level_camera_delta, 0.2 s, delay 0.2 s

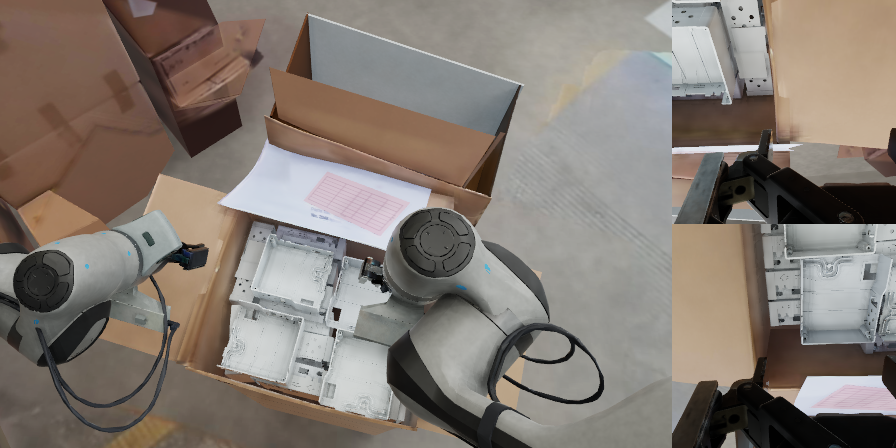R 112 754 236, 5 98 17, -96 0 27, 86. L -285 815 340, 12 86 49, -97 -1 25, 88. Camera 1148, 0 91 42, 100 0 0

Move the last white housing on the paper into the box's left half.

R525482489499499500502 L500500500500500500501
